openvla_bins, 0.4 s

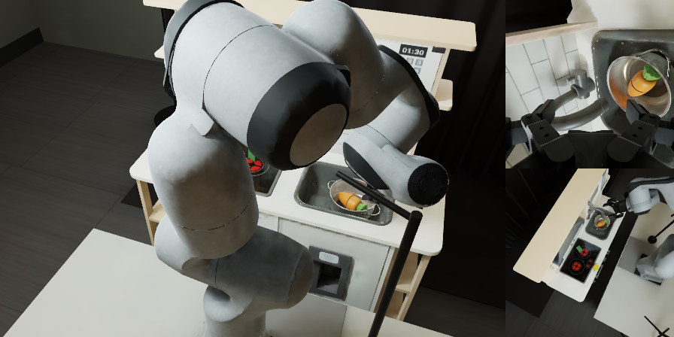R 283 2 1011, 1 -7 100, -34 94 7, 84. Camera 822, 0 -75 -66

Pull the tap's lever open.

142 111 140 134 120 118 125
